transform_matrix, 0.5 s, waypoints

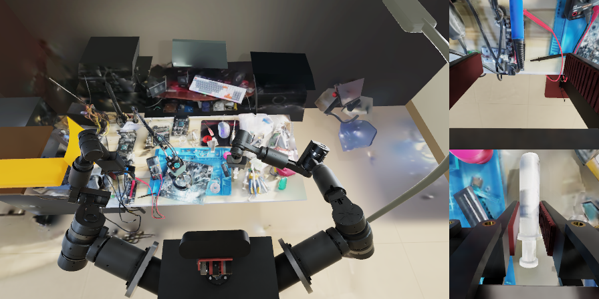R 474 -92 30, 27 -4 -96, -14 -99 0, 21. L 370 470 168, 0 1 -100, 2 -100 -1, 86. Camera -108 -28 1204, 52 0 -86, -2 -100 -1
right matrix: 0.954 -0.139 0.267 0.474 -0.133 -0.990 -0.040 -0.092 0.270 0.002 -0.963 0.030; gripper: 0.021
left matrix: 1.000 0.019 -0.003 0.370 0.019 -1.000 0.009 0.470 -0.003 -0.009 -1.000 0.168; gripper: 0.086

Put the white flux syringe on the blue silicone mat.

right matrix: 0.954 -0.133 0.270 0.474 -0.131 -0.991 -0.023 -0.092 0.271 -0.013 -0.963 0.062; gripper: 0.000
left matrix: 1.000 0.019 -0.004 0.370 0.019 -1.000 0.009 0.470 -0.004 -0.009 -1.000 0.168
